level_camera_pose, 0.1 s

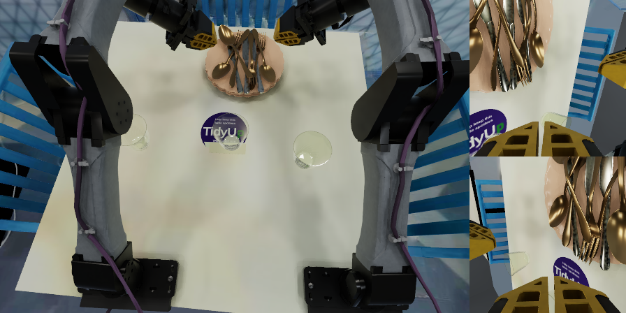R 92 407 454, -78 62 11, 62 78 1, 0. L -59 405 441, 77 63 1, 63 -77 5, 0. Camera 574, -2 93 37, 100 2 0
R523602363422562511562578501000 L485601360577563501563423505000

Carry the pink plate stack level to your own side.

R528607370426565519566575502020 L480607369574566510566425500020
